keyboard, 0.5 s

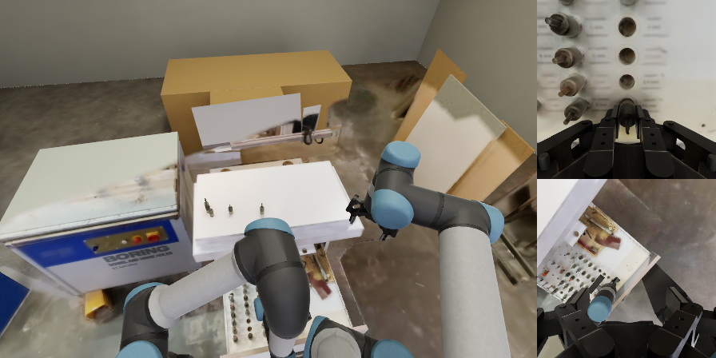R 295 674 432, 0 100 -3, 77 -2 -63, 85. L 114 1225 314, 2 99 -10, 98 0 18, 17. Camera 987, 0 73 69, 100 0 0

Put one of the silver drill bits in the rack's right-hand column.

L> f4 x17
